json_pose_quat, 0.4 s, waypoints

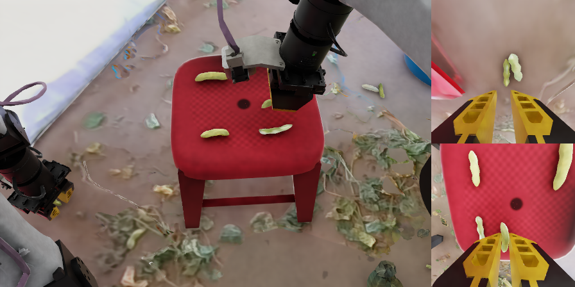R 340 33 251, -6 23 -97, 96 29 0, 11. L 175 423 26, -1 -1 -100, 98 -19 -1, 21. Camera -24 7 687, 51 19 -84, 25 -97 -6
{"right": {"position": [0.340, 0.033, 0.251], "rotation": [0.096, -0.593, -0.796, -0.075], "gripper": 0.011}, "left": {"position": [0.175, 0.423, 0.026], "rotation": [0.001, 0.772, 0.635, -0.008], "gripper": 0.021}}

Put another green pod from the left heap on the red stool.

{"right": {"position": [0.341, 0.032, 0.242], "rotation": [0.096, -0.601, -0.790, -0.070], "gripper": 0.008}, "left": {"position": [0.178, 0.428, 0.016], "rotation": [-0.008, 0.772, 0.635, -0.002]}}
